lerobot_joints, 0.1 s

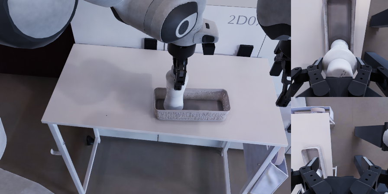R joints -1 -40 1 -154 1 113 46, 329 -246 308, -1 1 -100, -100 2 1, 85. L joints -14 13 -17 -125 5 137 6, 478 -31 160, 0 0 -100, -100 -9 0, 64. Camera -119 -3 775, 64 7 -77, 11 -99 0
{"right_j1.pos": -0.7, "right_j2.pos": -40.3, "right_j3.pos": 0.9, "right_j4.pos": -154.0, "right_j5.pos": 1.0, "right_j6.pos": 113.2, "right_j7.pos": 46.1, "right_grip.pos": 100, "left_j1.pos": -14.2, "left_j2.pos": 12.5, "left_j3.pos": -16.8, "left_j4.pos": -125.0, "left_j5.pos": 5.1, "left_j6.pos": 136.6, "left_j7.pos": 5.5, "left_grip.pos": 75}

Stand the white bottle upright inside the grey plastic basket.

{"right_j1.pos": -0.7, "right_j2.pos": -40.3, "right_j3.pos": 0.9, "right_j4.pos": -154.0, "right_j5.pos": 1.0, "right_j6.pos": 113.2, "right_j7.pos": 46.1, "right_grip.pos": 100, "left_j1.pos": -14.3, "left_j2.pos": 13.2, "left_j3.pos": -16.6, "left_j4.pos": -125.5, "left_j5.pos": 5.6, "left_j6.pos": 138.0, "left_j7.pos": 5.1, "left_grip.pos": 28}
